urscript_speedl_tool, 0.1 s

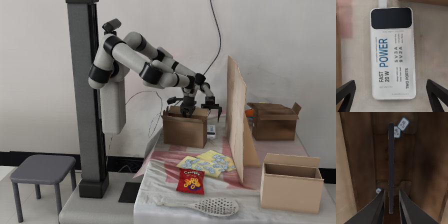R 96 693 1786, -8 99 7, 28 -5 96, 18. L 236 765 1957, -3 88 -47, -99 4 13, 89. Camera 826, 0 34 94, 100 0 0

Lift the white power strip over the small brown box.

speedl(in_tool([0.007, -0.011, -0.093, 0.02, 0.05, 0.02]), a=5) # right
rq_move(201) # right
speedl(in_tool([0.010, 0.002, -0.003, 0.02, 0.04, 0.09]), a=5) # left
rq_move(0) # left
